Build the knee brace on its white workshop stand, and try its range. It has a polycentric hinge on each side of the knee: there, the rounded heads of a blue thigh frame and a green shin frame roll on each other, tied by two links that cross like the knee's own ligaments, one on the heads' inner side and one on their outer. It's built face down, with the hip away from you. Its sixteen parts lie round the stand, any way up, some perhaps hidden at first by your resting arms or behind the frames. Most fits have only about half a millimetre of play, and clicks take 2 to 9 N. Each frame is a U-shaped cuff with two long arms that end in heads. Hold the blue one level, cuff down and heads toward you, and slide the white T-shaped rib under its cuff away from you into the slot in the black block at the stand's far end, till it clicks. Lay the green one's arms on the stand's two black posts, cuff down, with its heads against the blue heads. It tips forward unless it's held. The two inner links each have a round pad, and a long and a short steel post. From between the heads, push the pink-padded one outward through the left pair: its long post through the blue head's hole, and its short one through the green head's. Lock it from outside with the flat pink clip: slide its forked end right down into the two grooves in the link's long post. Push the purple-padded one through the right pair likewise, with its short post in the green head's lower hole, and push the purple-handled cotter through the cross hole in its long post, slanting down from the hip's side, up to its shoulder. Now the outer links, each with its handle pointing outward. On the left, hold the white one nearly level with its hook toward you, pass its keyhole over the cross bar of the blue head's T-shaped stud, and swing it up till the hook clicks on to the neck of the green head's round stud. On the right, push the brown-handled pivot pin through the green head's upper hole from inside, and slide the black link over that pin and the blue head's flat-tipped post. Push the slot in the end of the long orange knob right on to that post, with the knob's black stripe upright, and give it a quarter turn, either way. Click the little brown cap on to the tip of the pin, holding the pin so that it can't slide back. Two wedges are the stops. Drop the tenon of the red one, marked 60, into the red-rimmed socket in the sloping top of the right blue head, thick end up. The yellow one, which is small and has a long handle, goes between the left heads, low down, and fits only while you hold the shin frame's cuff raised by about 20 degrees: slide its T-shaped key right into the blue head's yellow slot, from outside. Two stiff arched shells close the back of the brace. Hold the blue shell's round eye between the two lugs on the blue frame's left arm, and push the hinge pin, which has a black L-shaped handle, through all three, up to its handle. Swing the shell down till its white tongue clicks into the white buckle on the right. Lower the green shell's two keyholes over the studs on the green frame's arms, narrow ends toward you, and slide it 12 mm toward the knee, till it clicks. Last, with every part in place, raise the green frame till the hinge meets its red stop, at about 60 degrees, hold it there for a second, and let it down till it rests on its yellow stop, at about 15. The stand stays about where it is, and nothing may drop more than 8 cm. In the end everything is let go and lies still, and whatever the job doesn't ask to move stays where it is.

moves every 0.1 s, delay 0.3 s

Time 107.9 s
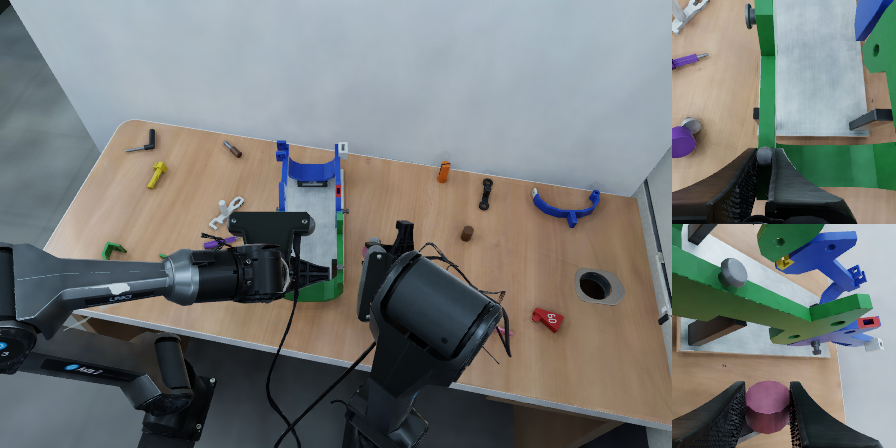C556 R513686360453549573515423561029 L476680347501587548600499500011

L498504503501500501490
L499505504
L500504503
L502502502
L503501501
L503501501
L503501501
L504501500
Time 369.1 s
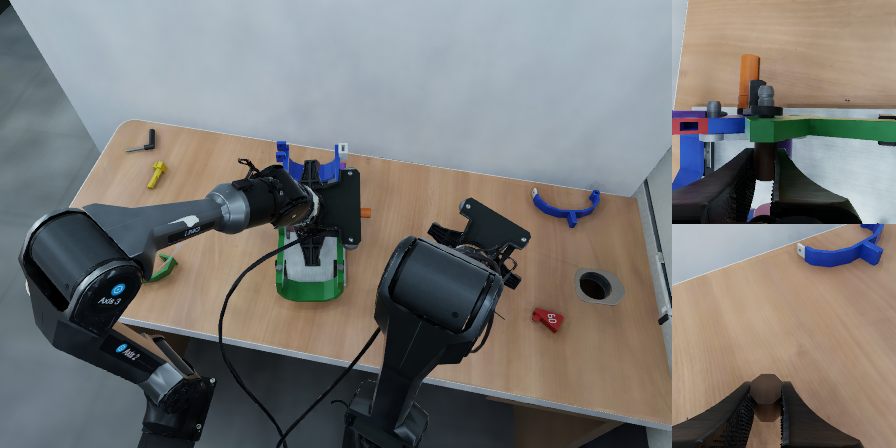C556 R564693367539567563579510439018 L495680371525586544502545411013

R487501487497507511490
R486501487497506511490
R484501488497505511490
R482501488497505511490
R481501489497505512490
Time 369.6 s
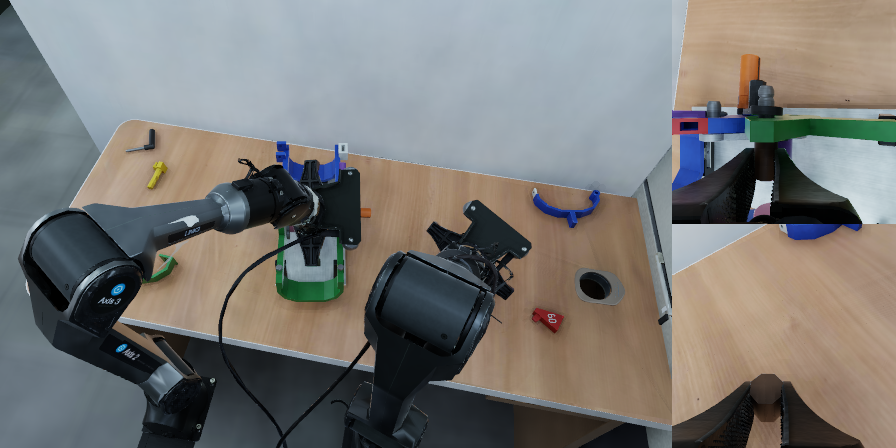C556 R561693362537574557571518431018 L495680371525586544502545411013

R477500488497505514490
R473500487497506516490
R471500487497505516490
R471500489497504516490
R473503492496504517490
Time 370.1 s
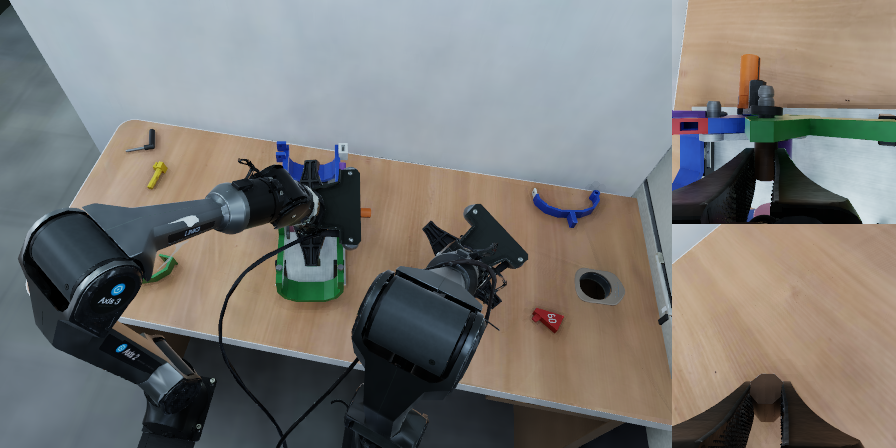C556 R554692359528579554561528426018 L495680371525586544502545411013

R474506495496504518490
R474505500497503519490
R473504504498503520490
R469502507498502522490
R465501508498502525490
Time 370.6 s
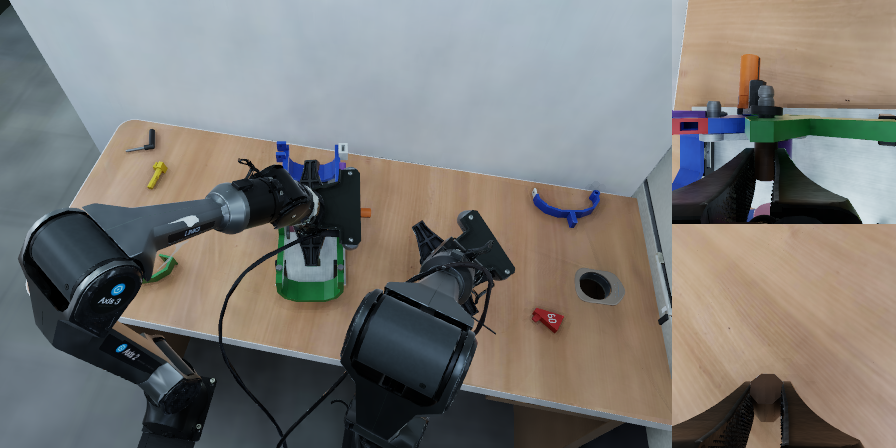C556 R544693356514586549549537421018 L495680371525586544502545411013

R462497511499501526490
R461493513501501527490
R461488516503500527490
R461484519504500527490
R463479521506499526490
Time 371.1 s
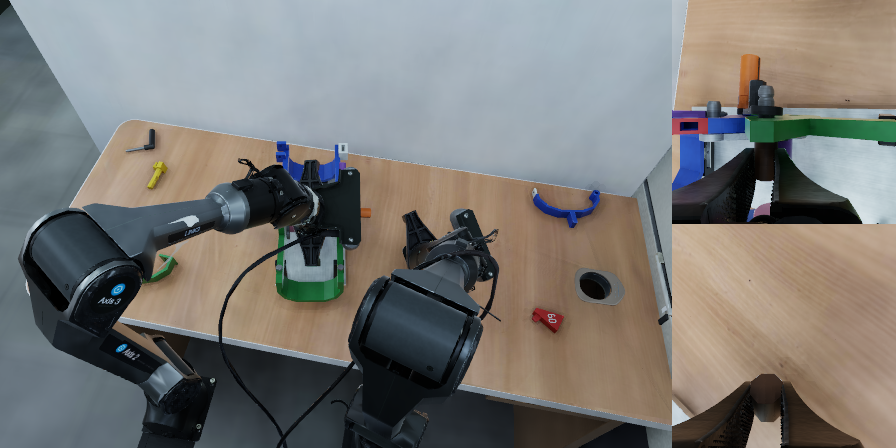C556 R533693359490587548533548419018 L495680371525586544502545411013

R464475522507499527490
R468474521508498524490
R472474520508498522490
R479480514506498515490
R484486508504498510490
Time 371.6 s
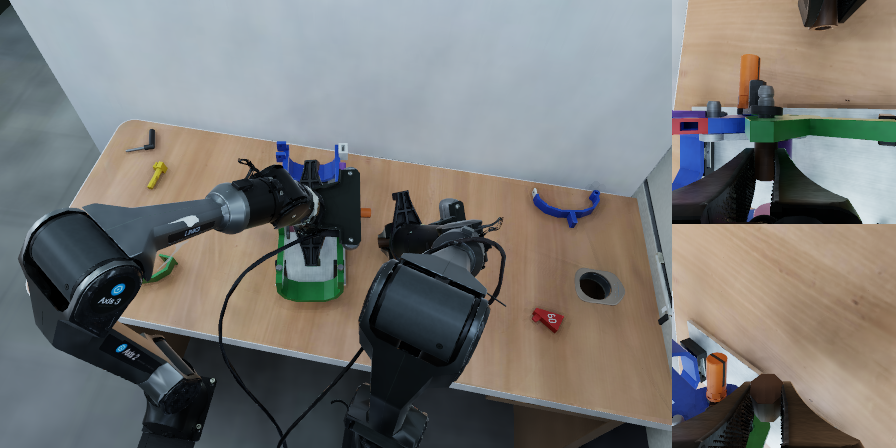C556 R520687367464576554513561422018 L495680371525586544502545411013

R486490505503498507490
R487492504502498505490
R489494502502498504490
R491495501501498504490
R493496501501498503490
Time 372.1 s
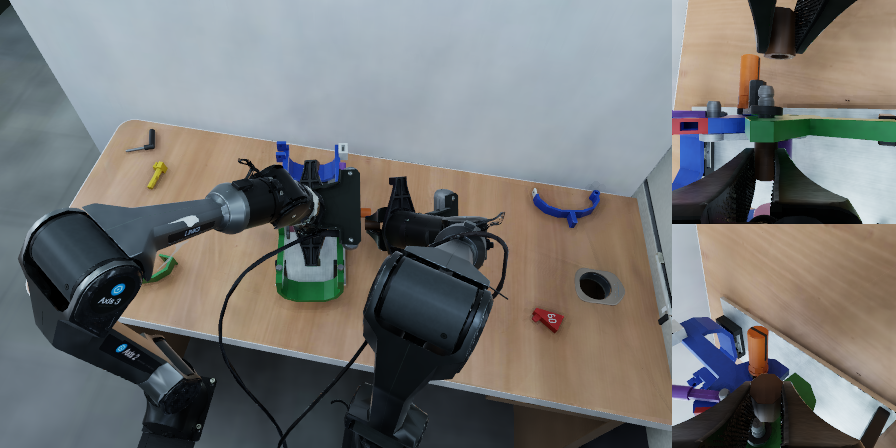C556 R514681371454567558503567426018 L495680371525586544502545411013

R493496500501498503490
R494496500501498503490
R494496500501498503490
R495497500501498503490
R496498500
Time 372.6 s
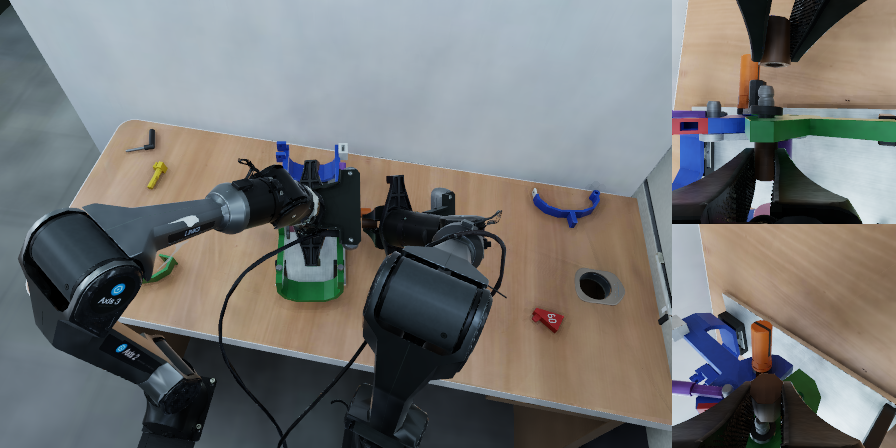C556 R513681372453566559502567426018 L495680371525586544502545411013

R498499500
hold
hold
hold
R499499502
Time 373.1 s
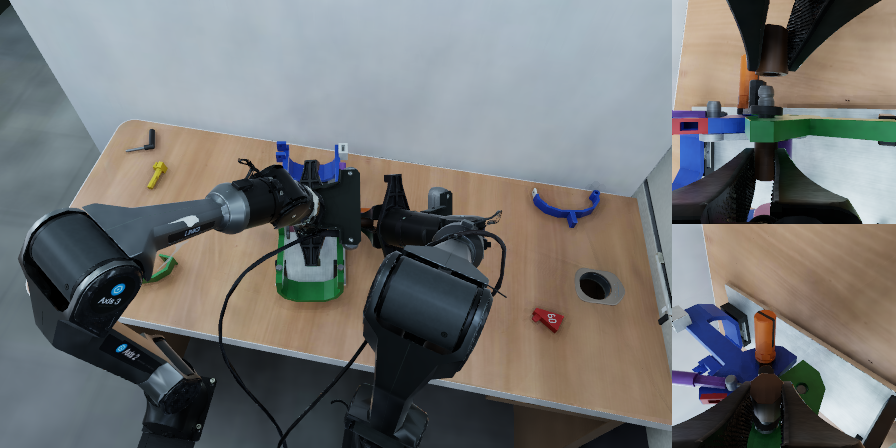C556 R512680372450564558502568427018 L495680371525586544502545411013

R497499503
R497499503
R499500502
R501500502
R502500502
R502500502
hold
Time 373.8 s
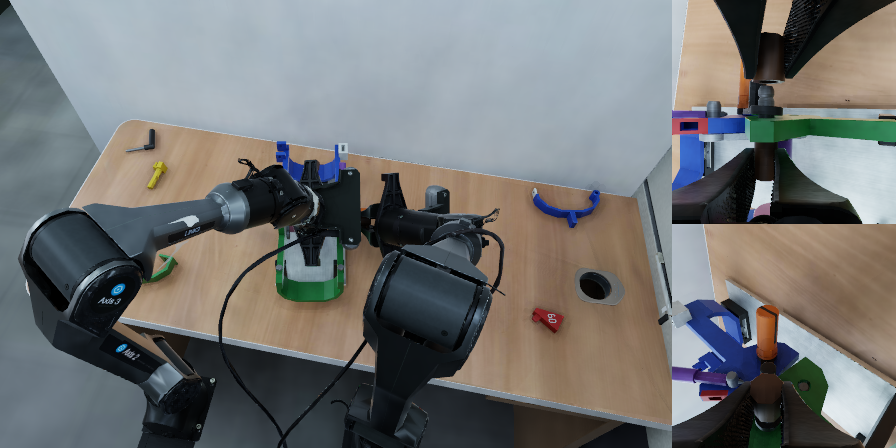C556 R511680372450564558502568427018 L495680371525586544502545411013

hold
hold
R500501501
R498501500
R497501500
R496501499
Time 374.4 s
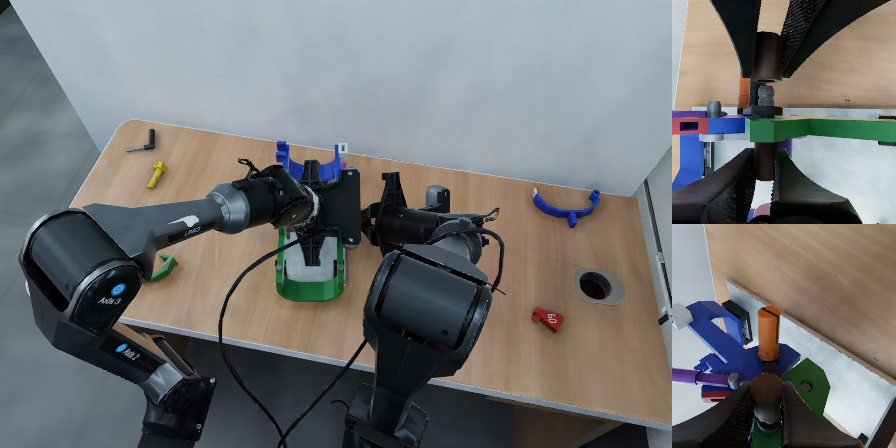C556 R511680372450564558502568427018 L495680371525586544502545411013

R497500499
R498501498
R499501498
R499500498
R499500498
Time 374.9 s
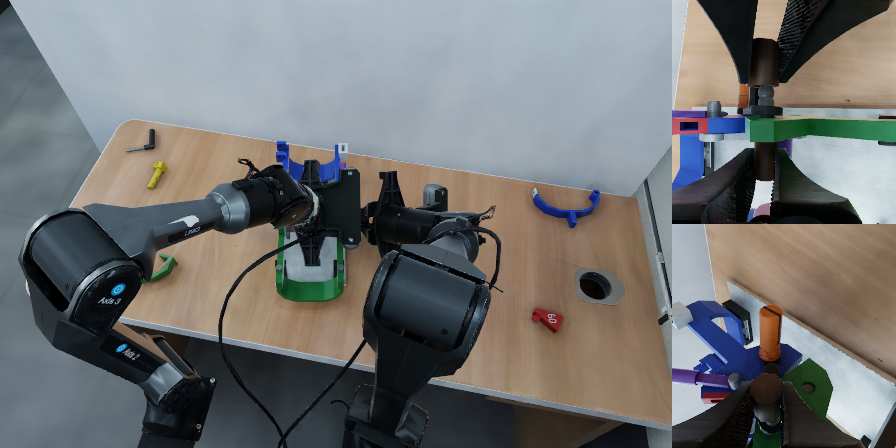C556 R510680373450564558502568427018 L495680371525586544502545411013

R498500498
R499501498
R499500498
R499500498
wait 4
R497500500500501497490 L502500500
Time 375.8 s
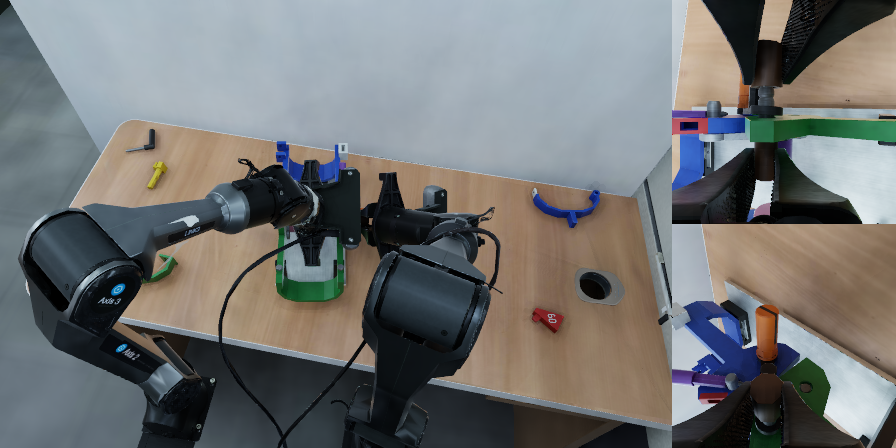C556 R510680373450564558501568426018 L495680371525586544502545411013

R495500500500502496490 L503500499
R497501500500503496490 L502500499
R501501500499503498490 L502500499
R502501501 L502500499
R502501501 L502500499
R502501500 L502500499
R502501500 L502500499
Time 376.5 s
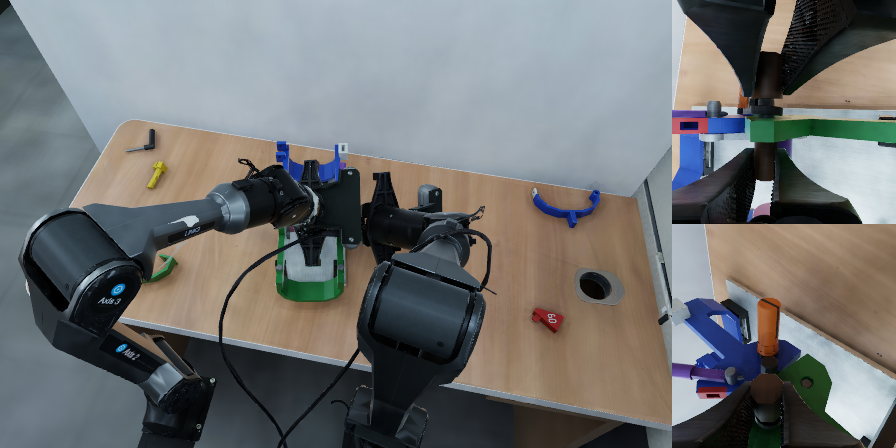C556 R508680372453566559503568427018 L495680371525586544503545411013

R502501500 L502500499
R502501500
hold
hold
hold
